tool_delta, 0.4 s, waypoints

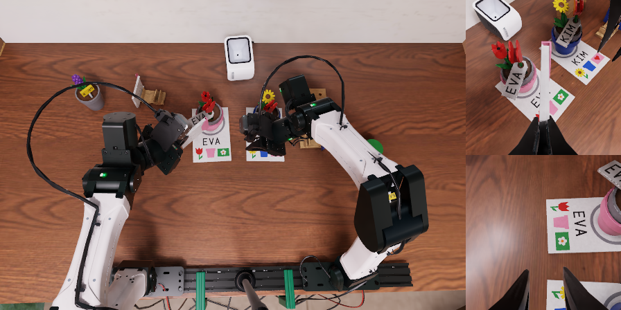R 65 782 303, -69 72 -6, -5 3 100, 24. L -100 708 286, 55 62 57, 69 4 -72, 6. Camera 926, 3 94 33, 100 -3 0

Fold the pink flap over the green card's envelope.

R464497466481497521499 L556455526512505492494
